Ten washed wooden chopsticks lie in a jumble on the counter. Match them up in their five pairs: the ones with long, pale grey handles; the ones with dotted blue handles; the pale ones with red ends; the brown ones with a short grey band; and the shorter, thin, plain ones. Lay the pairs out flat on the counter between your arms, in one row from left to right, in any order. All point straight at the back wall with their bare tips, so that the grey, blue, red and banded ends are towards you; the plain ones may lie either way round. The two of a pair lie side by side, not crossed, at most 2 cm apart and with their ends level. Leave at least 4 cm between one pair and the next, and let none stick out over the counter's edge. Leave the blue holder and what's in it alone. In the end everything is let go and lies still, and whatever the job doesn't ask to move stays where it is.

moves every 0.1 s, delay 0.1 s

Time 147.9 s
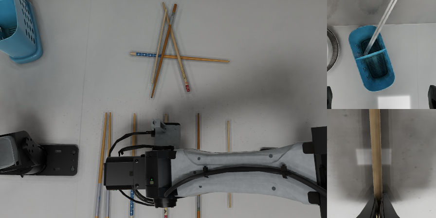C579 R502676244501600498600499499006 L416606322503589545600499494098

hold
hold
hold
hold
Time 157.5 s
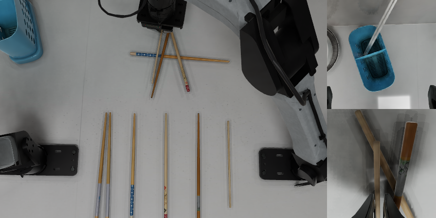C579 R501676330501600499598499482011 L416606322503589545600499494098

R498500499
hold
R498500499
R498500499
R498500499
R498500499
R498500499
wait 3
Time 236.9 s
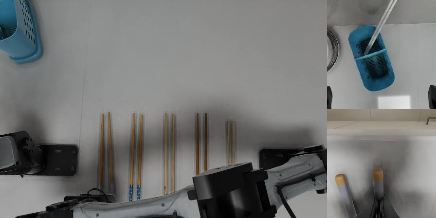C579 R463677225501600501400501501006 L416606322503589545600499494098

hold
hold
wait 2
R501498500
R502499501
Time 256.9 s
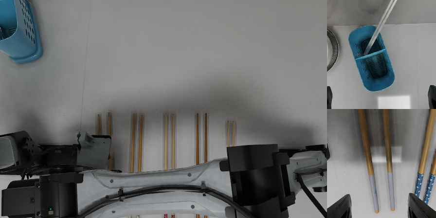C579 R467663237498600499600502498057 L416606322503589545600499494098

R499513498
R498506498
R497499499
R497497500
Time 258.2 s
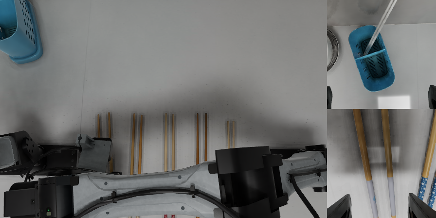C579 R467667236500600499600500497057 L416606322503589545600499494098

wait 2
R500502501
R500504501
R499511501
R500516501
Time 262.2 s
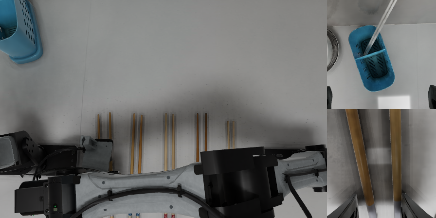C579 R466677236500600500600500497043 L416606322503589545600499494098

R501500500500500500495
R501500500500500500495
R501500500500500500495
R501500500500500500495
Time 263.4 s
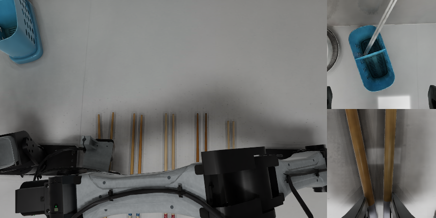C579 R466677236500600500600500497023 L416606322503589545600499494098

R500500500500500500495
R500500500500500500495
R500500500500500500495
R500500500500500500495
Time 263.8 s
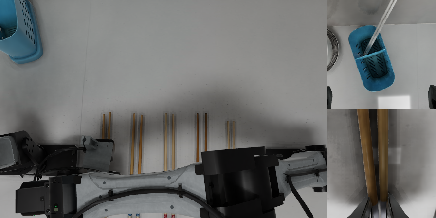C579 R467677236500600500600500497016 L416606322503589545600499494098

R500500500500500500495
R500500500500500500495
R500500500500499500495
R500500500500500500495
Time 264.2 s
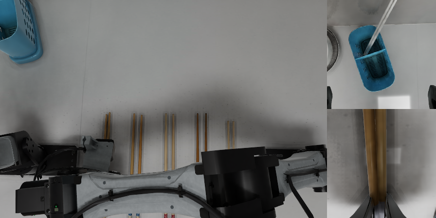C579 R467677236500600500600500497013 L416606322503589545600499494098

R500500500500500500509
hold
hold
hold
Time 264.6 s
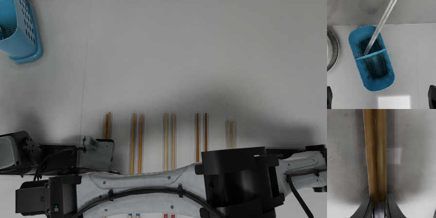C579 R467677236500600500600500497014 L416606322503589545600499494098

R500500500500500500538
R500500500500500500538
R503500500500499498522
R505501500
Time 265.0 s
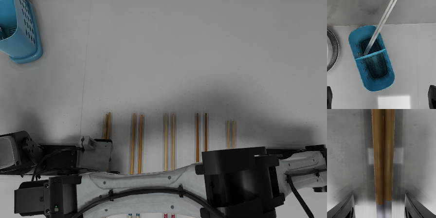C579 R465677236497600500600503497051 L416606322503589545600499494098

R505501500
R505501500
R505501500
R505500500
R505501500
R505501500
R505501500
R505500500
R505501500
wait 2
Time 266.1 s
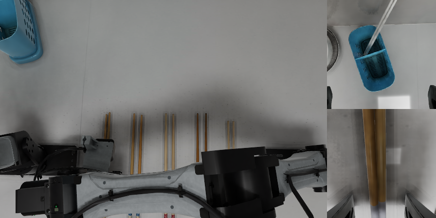C579 R467677236500600500600500497051 L416606322503589545600499494098

hold
R498498500499500501500
R497496499
R497488499
R497480499
R496468500
R495459500
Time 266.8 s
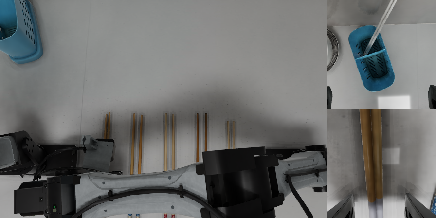C579 R467675237501600500600499497051 L416606322503589545600499494098

R503454505
R511451510
R523456519
R526453524499500504500
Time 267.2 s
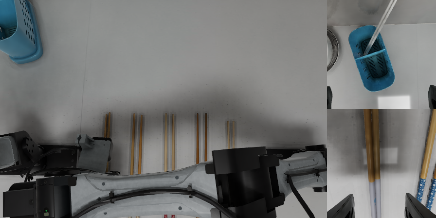C579 R469667237503600500600497497051 L416606322503589545600499494098

R527454528499500505500
R527463530499500505500
R528473530499499505500
R530480530499499505500
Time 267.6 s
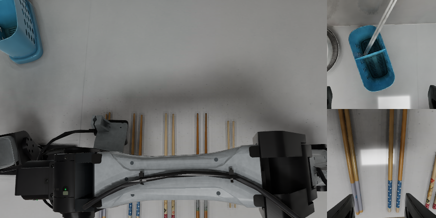C579 R479657245504600500600496497051 L416606322503589545600499494098

R527482531499499507500
R524482531499499508500
R522484529499499509500
R522486529499499508500
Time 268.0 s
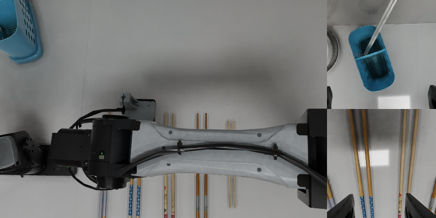C579 R492655254507600499600493496051 L416606322503589545600499494098

R523487529500498508500
R523487529500498508500
R524488530500498508500
R525488531500498508500
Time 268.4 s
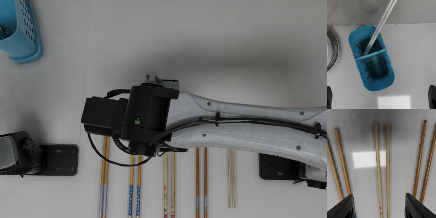C579 R503655263507600498600493496051 L416606322503589545600499494098

R524489530500498508500
R525489530501498508500
R525490530501497508500
R525490529501497508500
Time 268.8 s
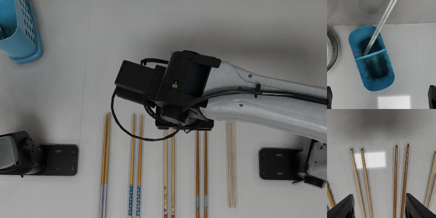C579 R514654272506600497600494495051 L416606322503589545600499494098

R525491530501497507500
R525491529502497507500
R523492527502496507500
R515492520502496507500
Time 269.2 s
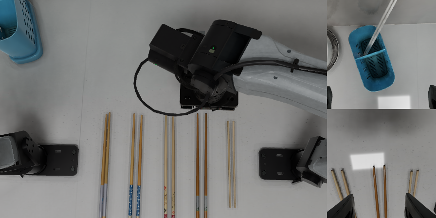C579 R524654281505600496600494494051 L416606322503589545600499494098

R511492517502496507500
R509492515503497506500
R509493515503498506500
R507492514503498506500
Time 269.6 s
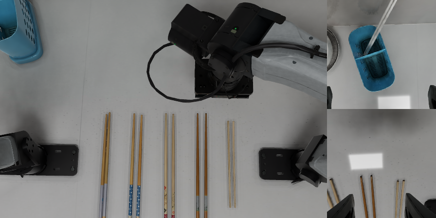C579 R530653286505600496600495496051 L416606322503589545600499494098

R505492512503498506500
R504492511503499506500
R503492509503499506500
R503493509503500506500
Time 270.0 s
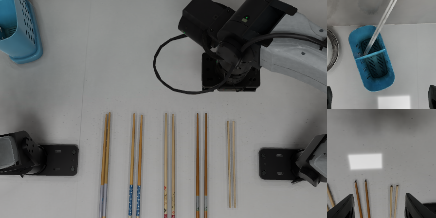C579 R533653288505600496600495497051 L416606322503589545600499494098

R503493508503500506500
R503493508503500506500
R500492507504500506500
R498492506504500506500
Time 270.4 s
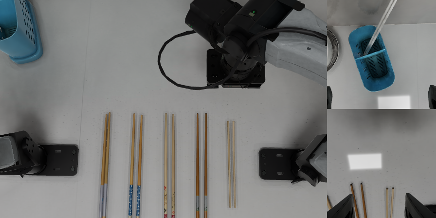C579 R535653290504600495600495497051 L416606322503589545600499494098

R497492505504500506500
R497493504503500505500
R497493505503500505500
R497493505504500505500
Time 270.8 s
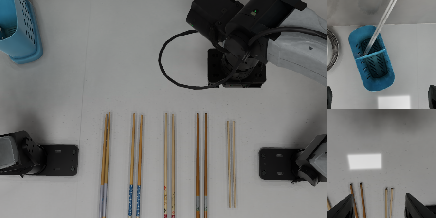C579 R535653290504600495600496498051 L416606322503589545600499494098

R497492505504501505500
R497493505503501505500
R497493505503501505500
R497493505504501505500
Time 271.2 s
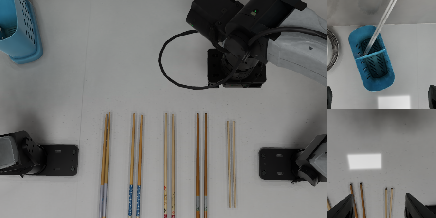C579 R535653290504600495600496498051 L416606322503589545600499494098

R497493504504501505500
R497493505504501505500
R497493505503501505500
R497493504503501505500
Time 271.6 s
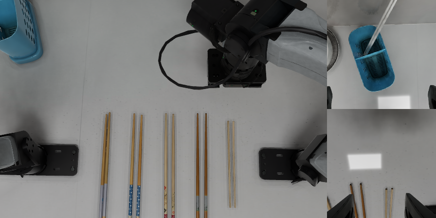C579 R535653290504600495600496498051 L416606322503589545600499494098

R497493504504501505500
R497493505504501505500
R497493505503501505500
R497493504503501505500
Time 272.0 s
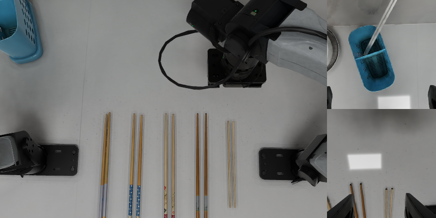C579 R535653290504600495600496498051 L416606322503589545600499494098

R497492505504501505500
R497493505504501505500
R497493505504501505500
R497493505503501505500
R497492505503501505500
R497493504504501505500
R497493504504501505500
R497493505504501505500
R497493505503501505500
R497493504504501505500
R497493504504501505500
R497492505503501505500
R497492505504501505500
R497492505504501505500
R497493505504501505500
R497492505504501505500
R497492505504501505500
done
